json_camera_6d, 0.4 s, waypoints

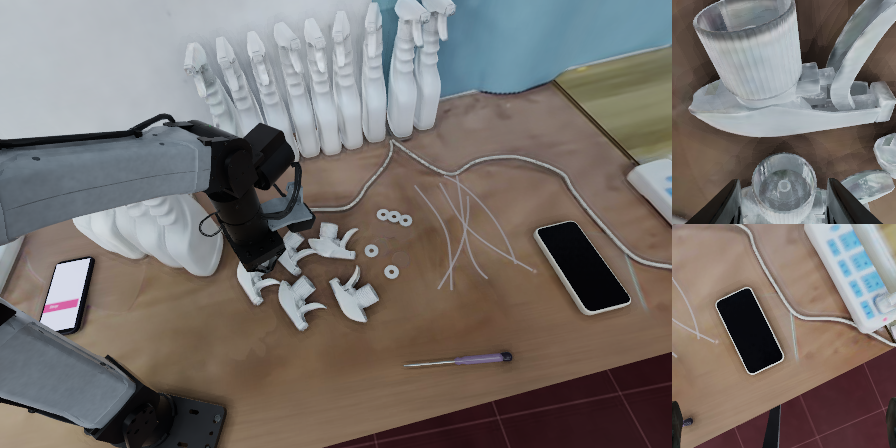R 413 -27 263, 18 8 98, 97 13 -19, 98. L -126 56 583, 4 55 83, 56 68 -47, 43. Camera 552, -9 -52 -85
{"right": {"position": [0.413, -0.027, 0.263], "rotation": [0.139, -0.989, 0.053, 0.973, 0.127, -0.192], "gripper": 0.098}, "left": {"position": [-0.126, 0.056, 0.583], "rotation": [0.826, -0.487, 0.286, 0.563, 0.678, -0.472], "gripper": 0.043}}

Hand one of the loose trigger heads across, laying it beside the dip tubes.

{"right": {"position": [0.413, -0.027, 0.263], "rotation": [0.139, -0.989, 0.053, 0.973, 0.127, -0.192], "gripper": 0.098}, "left": {"position": [-0.128, 0.066, 0.593], "rotation": [0.828, -0.481, 0.287, 0.559, 0.679, -0.476], "gripper": 0.043}}
